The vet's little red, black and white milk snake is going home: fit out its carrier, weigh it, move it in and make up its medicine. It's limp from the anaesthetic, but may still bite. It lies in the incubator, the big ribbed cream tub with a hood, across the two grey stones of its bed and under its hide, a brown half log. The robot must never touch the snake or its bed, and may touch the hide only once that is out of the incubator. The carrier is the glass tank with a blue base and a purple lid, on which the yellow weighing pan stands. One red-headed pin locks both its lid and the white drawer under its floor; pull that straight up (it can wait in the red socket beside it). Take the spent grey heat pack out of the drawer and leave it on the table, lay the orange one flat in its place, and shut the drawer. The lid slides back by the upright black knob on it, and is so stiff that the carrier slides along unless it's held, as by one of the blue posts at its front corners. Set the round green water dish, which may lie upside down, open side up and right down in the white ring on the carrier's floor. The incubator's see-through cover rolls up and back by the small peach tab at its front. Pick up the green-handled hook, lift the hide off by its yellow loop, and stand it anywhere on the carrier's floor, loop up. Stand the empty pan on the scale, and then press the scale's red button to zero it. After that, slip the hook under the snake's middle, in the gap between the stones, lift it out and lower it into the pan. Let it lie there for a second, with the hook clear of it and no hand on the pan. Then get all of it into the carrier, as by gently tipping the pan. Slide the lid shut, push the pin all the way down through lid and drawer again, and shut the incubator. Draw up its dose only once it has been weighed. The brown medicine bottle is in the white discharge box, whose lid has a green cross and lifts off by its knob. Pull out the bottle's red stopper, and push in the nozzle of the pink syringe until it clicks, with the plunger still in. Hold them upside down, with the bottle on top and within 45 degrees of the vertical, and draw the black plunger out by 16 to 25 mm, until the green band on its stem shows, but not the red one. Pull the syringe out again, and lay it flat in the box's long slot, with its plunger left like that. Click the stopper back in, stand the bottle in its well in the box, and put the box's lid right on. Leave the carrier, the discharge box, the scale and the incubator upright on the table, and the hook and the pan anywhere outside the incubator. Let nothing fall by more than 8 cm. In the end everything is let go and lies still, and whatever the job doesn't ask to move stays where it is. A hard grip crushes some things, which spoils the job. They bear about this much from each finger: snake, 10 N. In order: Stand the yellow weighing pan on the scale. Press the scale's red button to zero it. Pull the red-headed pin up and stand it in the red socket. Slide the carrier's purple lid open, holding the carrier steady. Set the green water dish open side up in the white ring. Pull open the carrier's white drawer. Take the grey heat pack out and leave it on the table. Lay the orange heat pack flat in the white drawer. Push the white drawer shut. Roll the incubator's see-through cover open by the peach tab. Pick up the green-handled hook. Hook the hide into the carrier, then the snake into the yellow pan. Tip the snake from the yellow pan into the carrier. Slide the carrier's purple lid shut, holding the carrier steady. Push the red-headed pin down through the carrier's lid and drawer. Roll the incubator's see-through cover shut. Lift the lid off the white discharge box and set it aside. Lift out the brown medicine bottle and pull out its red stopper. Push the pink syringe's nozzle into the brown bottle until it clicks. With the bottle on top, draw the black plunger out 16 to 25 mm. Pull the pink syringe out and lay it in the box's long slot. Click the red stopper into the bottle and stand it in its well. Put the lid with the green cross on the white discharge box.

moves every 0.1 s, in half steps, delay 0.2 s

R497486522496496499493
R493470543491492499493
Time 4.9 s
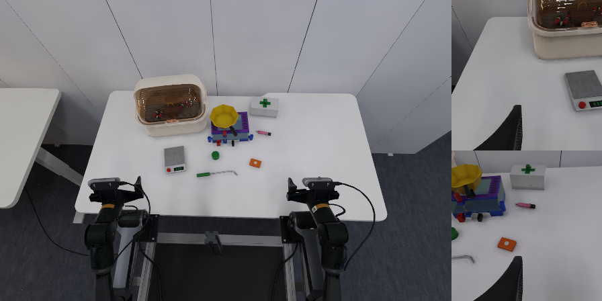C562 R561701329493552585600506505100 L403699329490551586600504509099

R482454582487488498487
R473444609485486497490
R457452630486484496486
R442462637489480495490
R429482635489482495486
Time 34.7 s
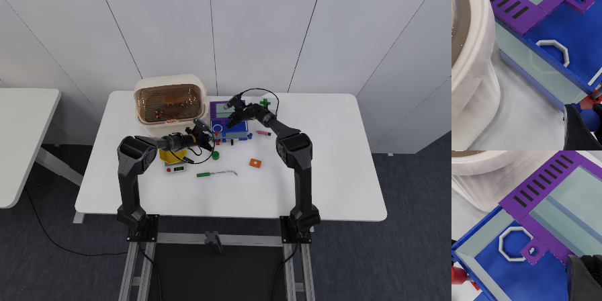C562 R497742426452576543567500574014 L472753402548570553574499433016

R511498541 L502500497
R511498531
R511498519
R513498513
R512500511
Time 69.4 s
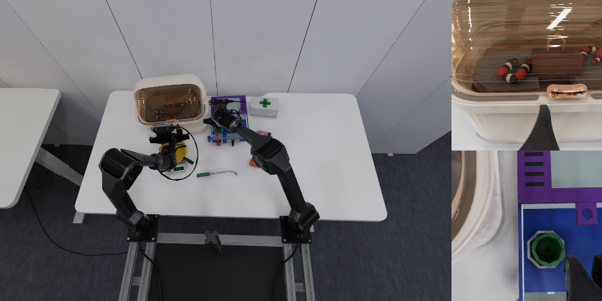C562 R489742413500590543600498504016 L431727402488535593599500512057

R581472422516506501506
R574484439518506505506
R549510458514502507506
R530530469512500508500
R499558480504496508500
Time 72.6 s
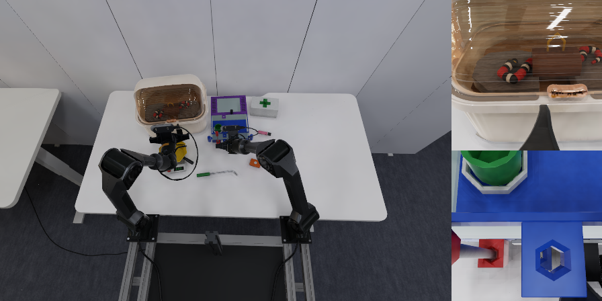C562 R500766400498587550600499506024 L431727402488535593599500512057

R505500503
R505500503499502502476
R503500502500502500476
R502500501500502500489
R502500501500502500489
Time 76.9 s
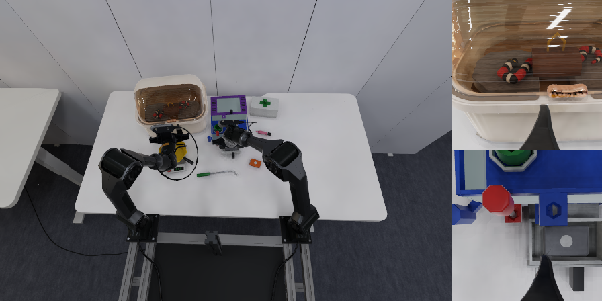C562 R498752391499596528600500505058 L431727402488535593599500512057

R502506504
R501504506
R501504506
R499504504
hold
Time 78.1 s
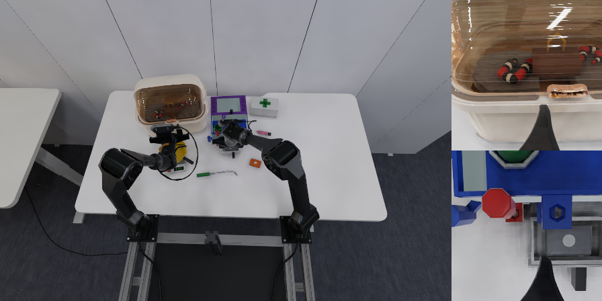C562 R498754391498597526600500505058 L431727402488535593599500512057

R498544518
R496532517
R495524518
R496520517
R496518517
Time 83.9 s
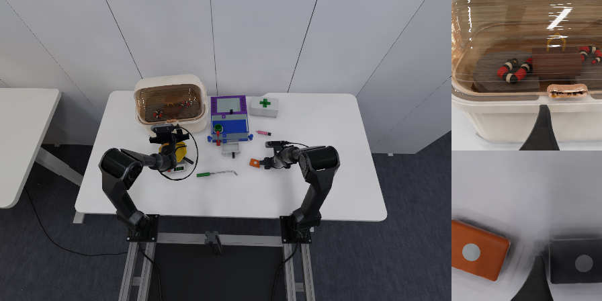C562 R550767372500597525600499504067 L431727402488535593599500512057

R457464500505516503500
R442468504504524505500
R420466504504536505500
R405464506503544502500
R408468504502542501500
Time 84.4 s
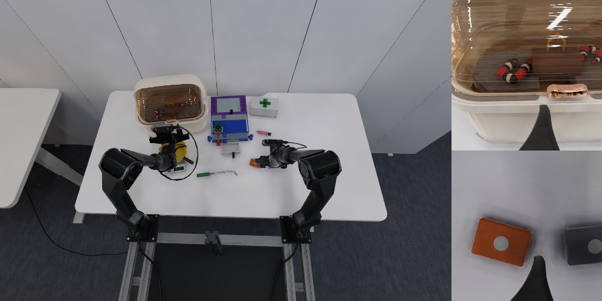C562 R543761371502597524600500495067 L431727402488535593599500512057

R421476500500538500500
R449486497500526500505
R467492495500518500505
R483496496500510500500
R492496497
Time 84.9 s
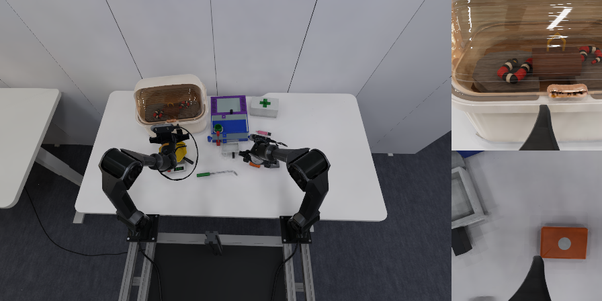C562 R528756372507597525596500471070 L431727402488535593599500512057

R496498499
R496498499
R496498499
R496498499
R496498499
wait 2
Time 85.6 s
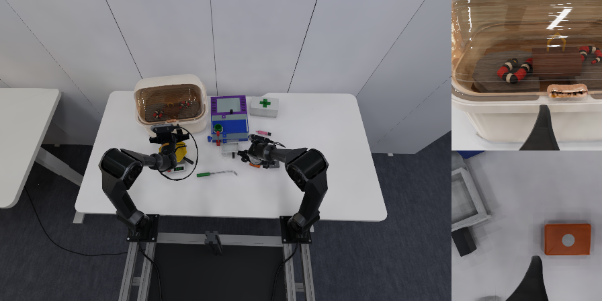C562 R527756371508597525595500469072 L431727402488535593599500512057

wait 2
R504524508
R508548513499502502500
R511558517
R509556518
R508546513
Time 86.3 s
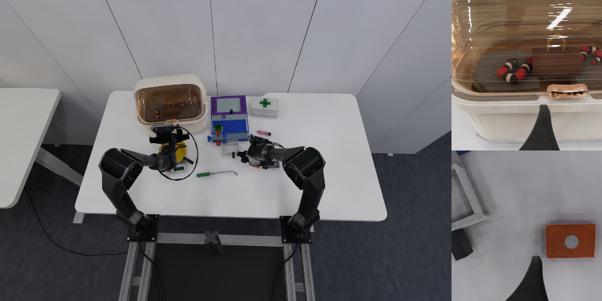C562 R527761372509597524595499468072 L431727402488535593599500512057

R508538510
R507524504
R506514502
R506506499
R506506499
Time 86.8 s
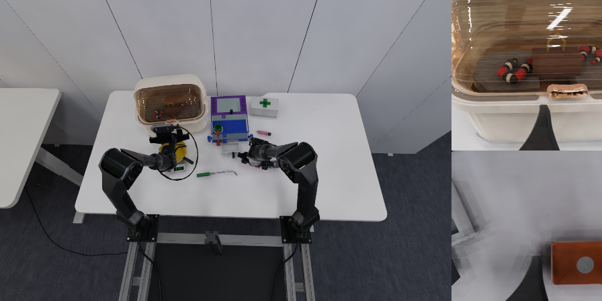C562 R527767374509597524595500468072 L431727402488535593599500512057

R506506499
R506506499
R504504498500500500460
R503502499500500500460
R501500498500500500460
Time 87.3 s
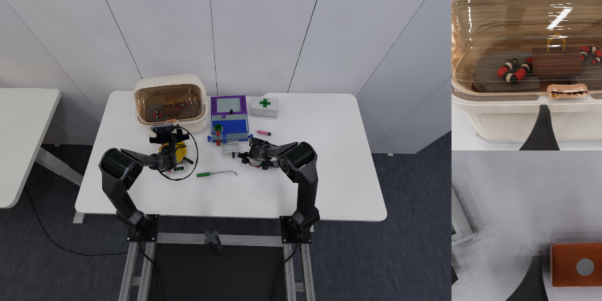C562 R528768374508597524595500468059 L431727402488535593599500512057

R501500498500500500460
R501500498500500500460
R501500498500500500460
R494472501500498500490
R489444505500496500490
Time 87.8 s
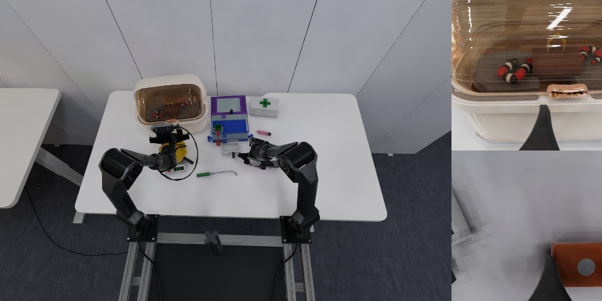C562 R528768374508597524595500468052 L431727402488535593599500512057

R471432514500488500490
R453428527502484501490
R422442544502472501490
R402454557502462501490
R387472569502458501490
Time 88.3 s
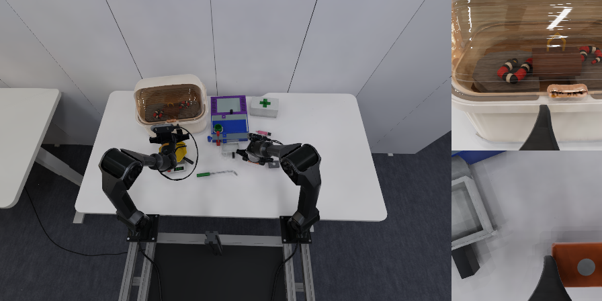C562 R523759378506597525597500475052 L431727402488535593599500512057

R380490572500456500490
R395502560498466499490
R413504548498472499490
R442502526498484499490
R460498514500490500490
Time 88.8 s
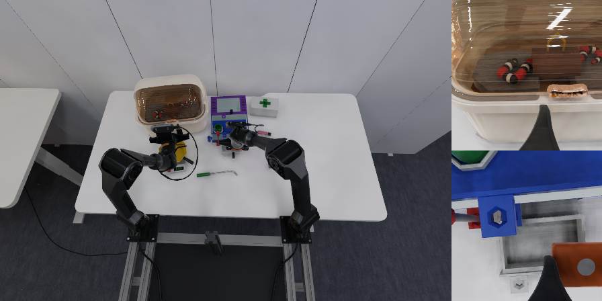C562 R502758393499596527600501500052 L431727402488535593599500512057

R475494505
R483492501
R487490498
R487490498
R487490498
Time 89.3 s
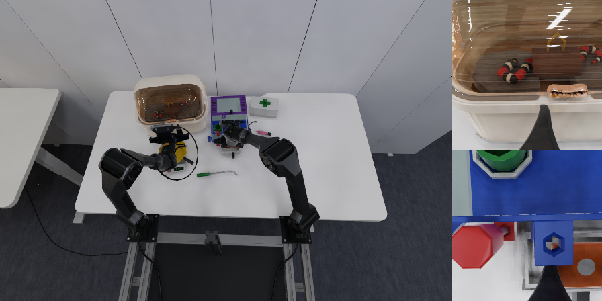C562 R499759395499596527600500504052 L431727402488535593599500512057

R487490498
R489490498
R494494498
R497496501
hold
hold
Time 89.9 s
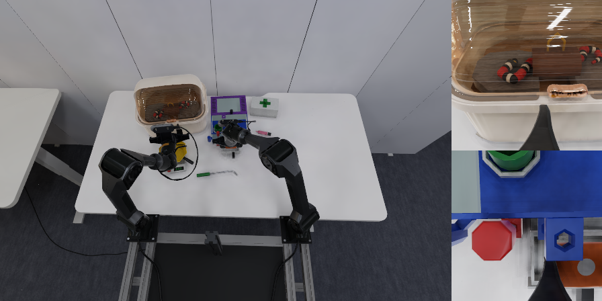C562 R497758394499596526600500505052 L431727402488535593599500512057

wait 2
R500512500
R498526499497500501490
R498536499
R499542502
R501536503
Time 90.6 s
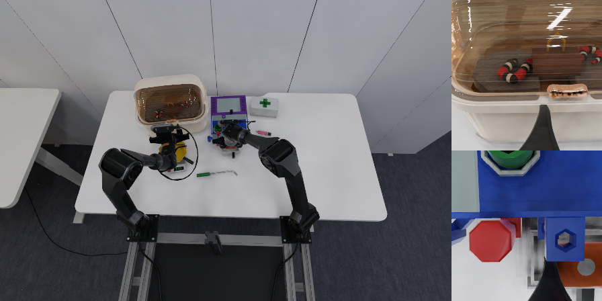C562 R497760394499597525600500505052 L431727402488535593599500512057

R502530504
R505522503
R506514502
R508510503
R508510503
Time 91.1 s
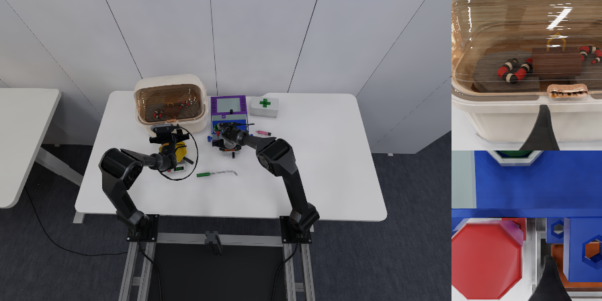C562 R496764394498597525600500506052 L431727402488535593599500512057

R508508503
R508508503
R508508503
R505506503
R503504502
hold
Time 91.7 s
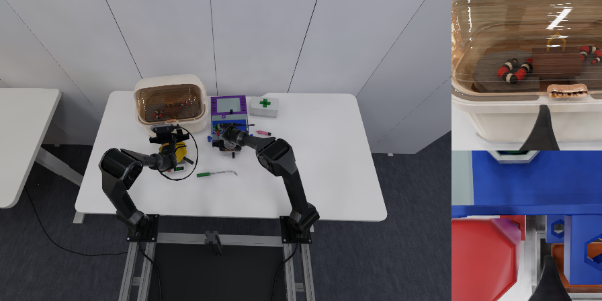C562 R497765394498597525600501505052 L431727402488535593599500512057

hold
hold
hold
R501500498500500500514
R501500498500500500508
R501500498500500500506
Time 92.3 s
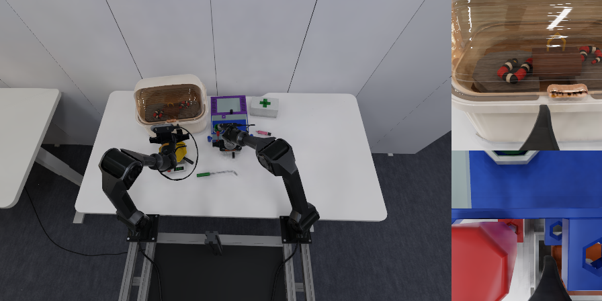C562 R497765394498597525600500505052 L431727402488535593599500512057

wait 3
R499478502
R499458502
R501454496
R503456492
R506466480497502501491
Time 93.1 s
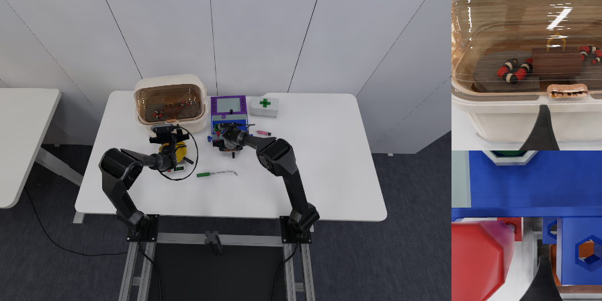C562 R498763394499597525600500505059 L431727402488535593599500512057

R511474469497502501491
R519484438493500500476
R520490415490500501480
R512508410488498499469
R500520416489498502478
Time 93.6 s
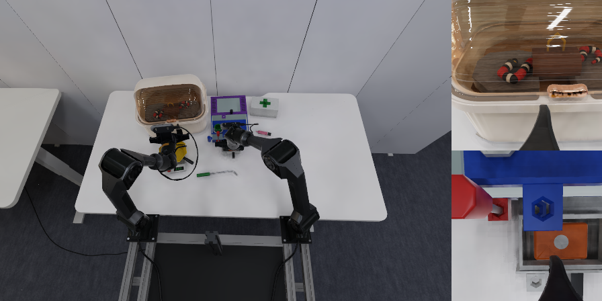C562 R502759387500597523600499505033 L431727402488535593599500512057

R490524443491500503484
R486522467493502503494
R483512493498502503493
R485512504
R487508523
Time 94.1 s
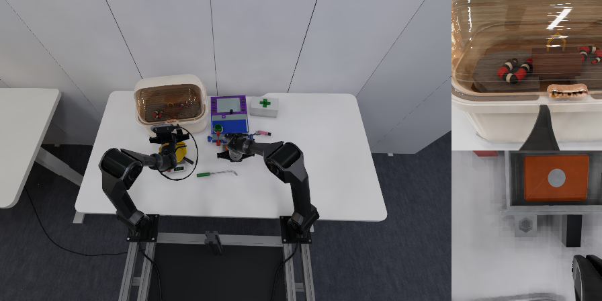C562 R503762377500598518600499505002 L431727402488535593599500512057

R488504540
R492500552
R497498555
R496498557
R496498557
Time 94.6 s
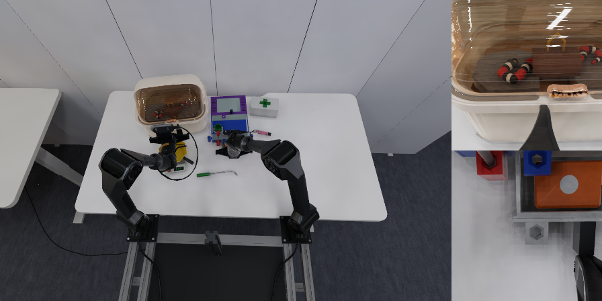C562 R501764383499598519600500505000 L431727402488535593599500512057

R497498548
R498498539
R498498528
R497498522
R498500513
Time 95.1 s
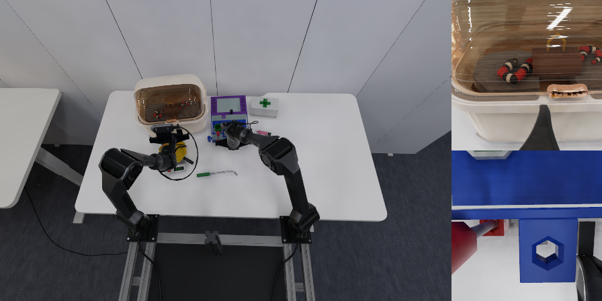C562 R500764394499598518600500505000 L431727402488535593599500512057

R498500506
R498498506
R498498506
R497498508
R497498508
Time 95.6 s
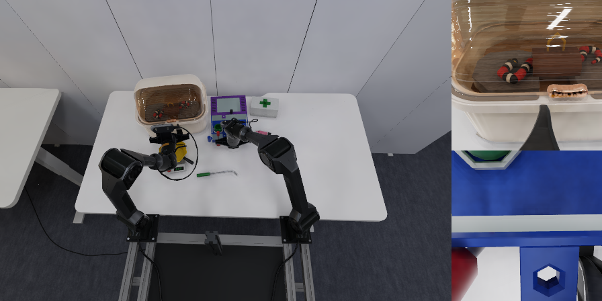C562 R501764395500599517600499505000 L431727402488535593599500512057

R498498506
R497498505
R497498505
R498498503
hold
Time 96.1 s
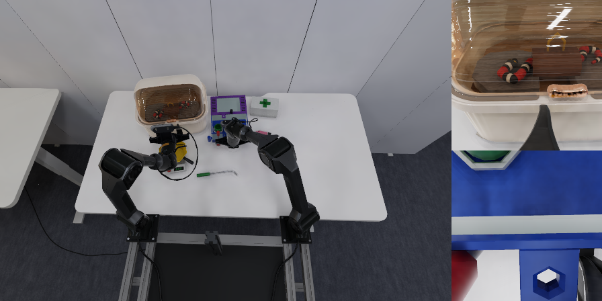C562 R500764395500599516600499505000 L431727402488535593599500512057

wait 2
R497486493502500501506 L494510523511500502500
R498476484 L491518547521500502500
R498474482 L491518557523498501500
R499474480 L494506556523500498500
R501486481 L496498545516500498500
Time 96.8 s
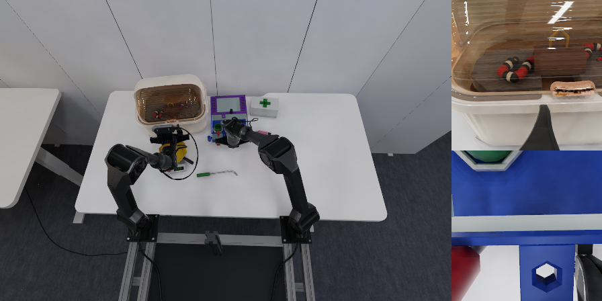C562 R500762395499599517600500505000 L430731405488531594599502512057

R501494481 L498494539511500498500
R501498481 L498492525507500497500
R501498481 L499492516
R498498484 L499492509
R501498488 L499492509
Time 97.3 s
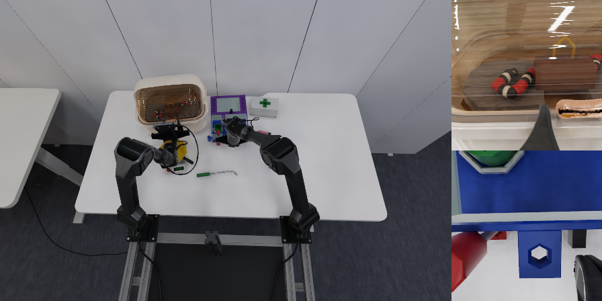C562 R500760395498598518600501504000 L429733412487525596599501513057

R502500494 L499492509
R504500498 L500492507
L499494504503500499495
L499494504503500499495
L499494504503500499492
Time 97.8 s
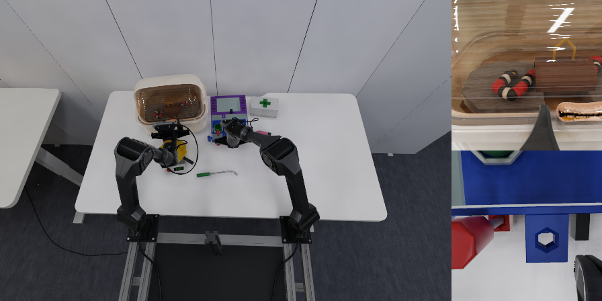C562 R500760393499598518600501505000 L429733413488525596599501512055

L498496503503498499492
L498496503503498499492
L496496502502498501492
L499496502500500500492
L499496502500500500495
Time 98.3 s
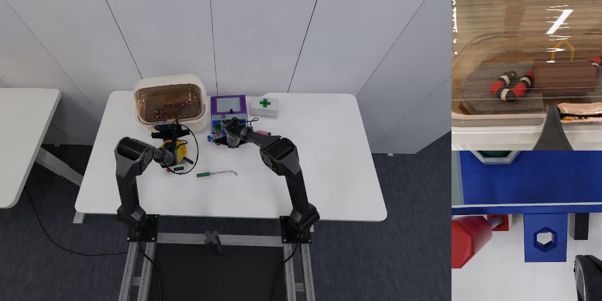C562 R500760393499598518600500505000 L429733413488524596599500512045

L499498502500500500495
L499498502500500500506
hold
R507480493513482502514 L498480503494500498500
R514458486525464502507 L497462505487498498500
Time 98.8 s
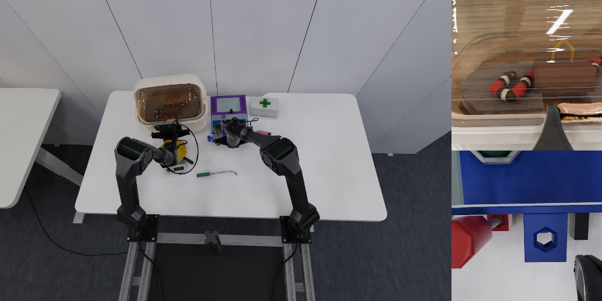C562 R500760393499598518600500505000 L429733413488524596599500512045

R514438490538448504500 L497450508481498497500
R504428498546440507500 L496442509478498497500
R499422504552438508505 L495436511481498497500
R497420508554438509505 L494432516482500498500
R494416508554440509506 L494430520490510493500
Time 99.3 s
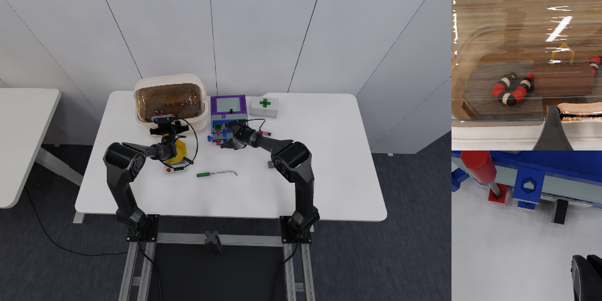C562 R505749390490593537594497533006 L429727414488540591599500512045

R496412509555442510500 L494432523497518491500
R500408507557446509506 L498440525492530483500
R498406503558446507500 L505444525486536478500
R499400497555446508506 L513446528469530477500
R495432497540466508500 L516464516474520485500
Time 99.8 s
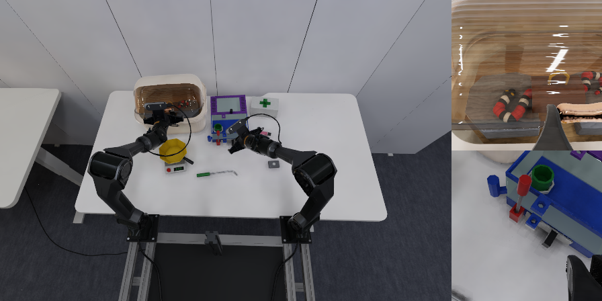C562 R506734391469576557577485562014 L426718419499547588600495503045

R492462497524482507500 L519486501482512495500
R491488499512494503500 L520498492492506497500
R493494500507500504500 L520500492497506498500
R493492503504502505500 L520500492497506498500
R492490504504502505500 L520500492
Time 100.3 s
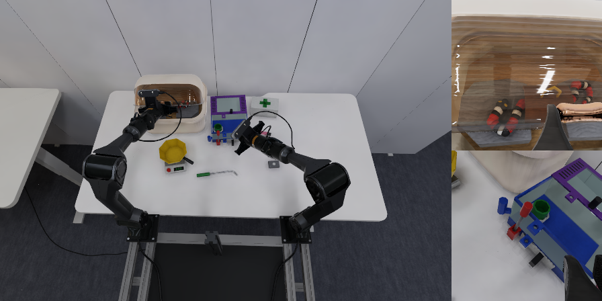C562 R507724391456563563564472572019 L426712423511556582599487496045

R491490503503502507500 L520502492
R492492502 L517502492
R494494501 L517502492
L514502493
L511502495
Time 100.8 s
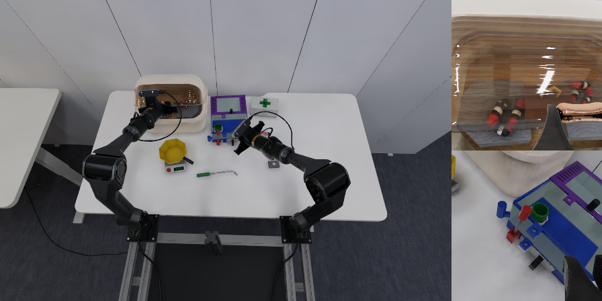C562 R506723391455561565565473571019 L427712422512557581599487495045

L504502498
hold
hold
hold
hold
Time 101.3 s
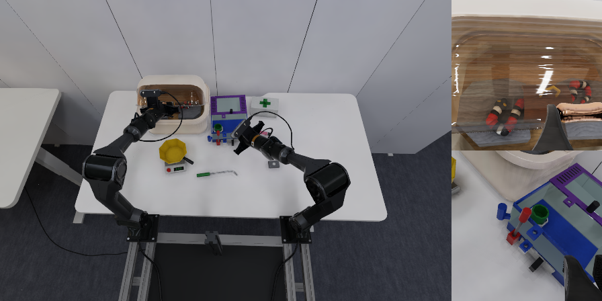C562 R506723391455561565565473571019 L428712422514557581599486493045

hold
hold
hold
hold
hold
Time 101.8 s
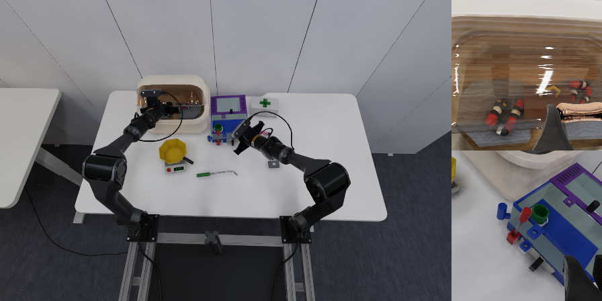C562 R506723391455561565565473571019 L428712422514557581599486493045

R504468491522488500500 L498486521489500498500
R508436481543476500500 L501468539479502496500
R511410469559464498508 L495466547467488507500
R509432479543472497508 L488480536475486512500
R508432474543470497500 L476490532467472524506
R500500500500500500500 L500500500500500500500
R500500500500500500500 L500500500500500500506
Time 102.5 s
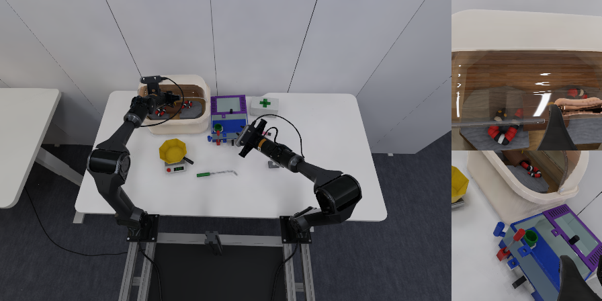C562 R506711386443543570553454571026 L430705428511568572599487498040

R501508503496504499500 L499502502506504499500
R502504504 L485496512503496502506
R502506504 L484502509
R501504503 L484506509501496503506
R502504504 L486506507
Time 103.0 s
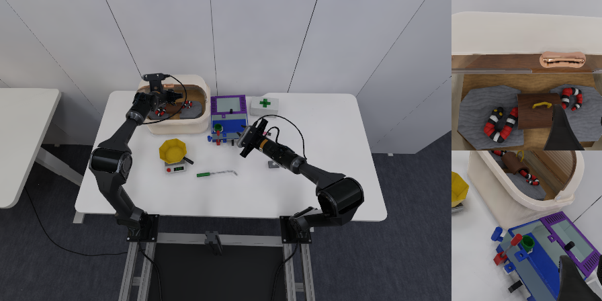C562 R507709386442540570553453571026 L432704428511569571599487498034

R502506504 L486506507501496503506
R501504503 L487506506
R501504503 L489506505499498502506
R501504503 L492506504
R501504503 L495504504500500500506
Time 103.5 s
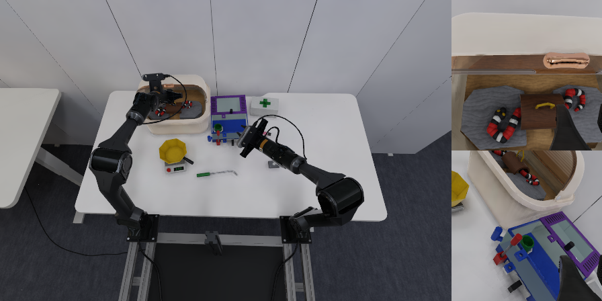C562 R507709386442540570552452571026 L431704428509570571599488499028

R501504503 L496502502
L499500502500500500506
hold
L502498501501500498506
hold
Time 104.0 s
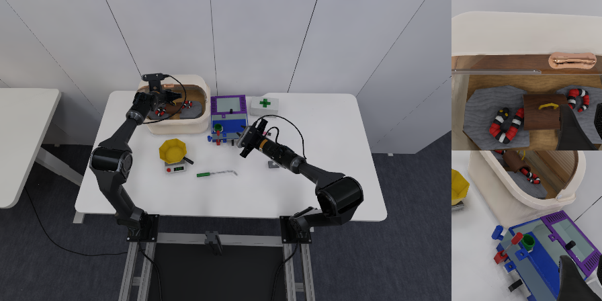C562 R507710386442541570552452571026 L430705428509570571599488500022

L502498501500500500506
L500498500
L500500500500500500506
hold
L500500500500500500506
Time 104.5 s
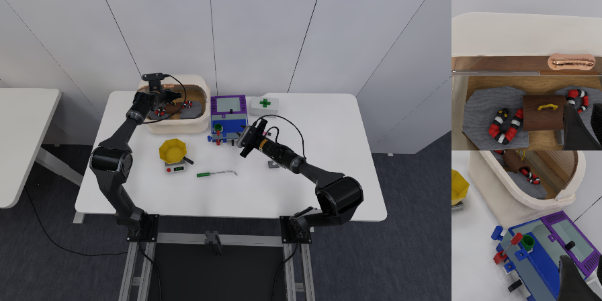C562 R507710386442541570552452571026 L430705428509570571599488500016

hold
L500500500500500500506
hold
L500500500500500500506
hold
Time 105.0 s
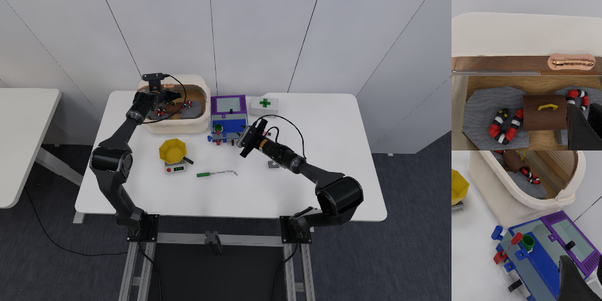C562 R507710386442541570552452571026 L430705428509570571599488500010

L500500500500500500506
hold
L500500500500500500506
hold
L500500500500500500506
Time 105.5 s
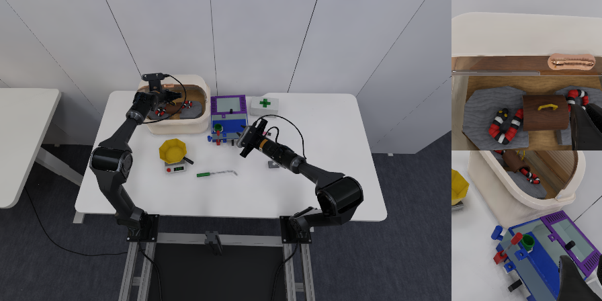C562 R507710386442541570552452571026 L430705428509570571599488500004

hold
L501500498500500500506
hold
L500500500500500500506
R501480484513492499510 L498490484500502500490
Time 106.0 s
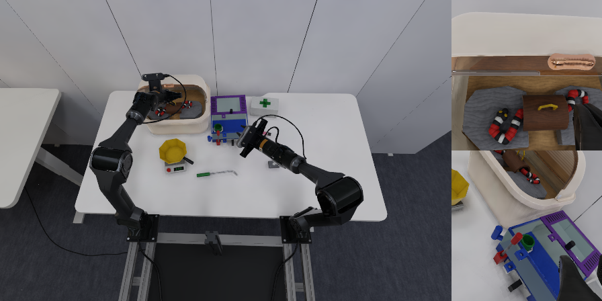C562 R507710386442541570552452571026 L430705428509570571599488500000

R502460468526484498510 L499478468
R502432443543474497505 L506484456498510503514
R501412426554466498500 L512496450497514505506
R501402419562462498500 L524528439492526509500
R499402415564460497500 L537552431489536512500
R498406412563458496500 L551572416489550517507
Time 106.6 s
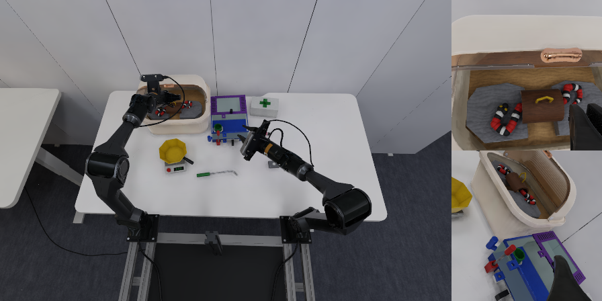C562 R508698378432524569541435563035 L431703422512570570599490493002

R498408412563460496500 L562580407489558517507
R497424421553464497500 L569586400489564519509
R498438431543470497500 L570588395489568519506
R497462450528478497500 L568590394488568521508
R497474465518486498500 L569590392488568521506
